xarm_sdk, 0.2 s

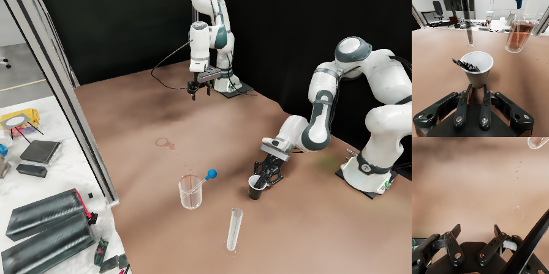R 407 -188 217, 0 0 -100, 100 1 0, 88. L 420 311 23, 76 22 -62, 28 -96 -1, 33. Camera 924 659 789, -41 -64 -65, -84 54 0
right.set_servo_cartesian([407.3, -187.7, 217.4, -179.9, -0.1, 90.5])
right.set_gripper_position(850)
left.set_servo_cartesian([420.5, 311.1, 23.1, -179.5, -52.0, 15.8])
left.set_gripper_position(319)

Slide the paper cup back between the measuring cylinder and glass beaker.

right.set_servo_cartesian([407.2, -187.6, 217.5, -179.9, -0.1, 90.5])
right.set_gripper_position(849)
left.set_servo_cartesian([446.8, 310.8, 22.5, -179.7, -55.3, 14.0])
left.set_gripper_position(311)
